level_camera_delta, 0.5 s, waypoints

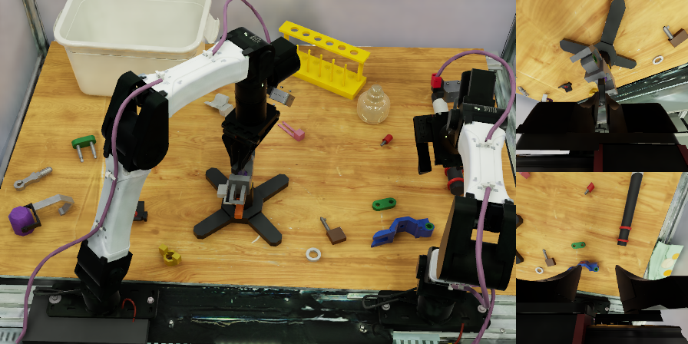R 350 1041 898, -8 82 56, 99 0 14, 67. L -33 1042 909, -1 100 -1, 83 0 -55, 11. Camera 1199, 0 77 64, 100 0 0

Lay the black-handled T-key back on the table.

R500500500 L501502500501589500489
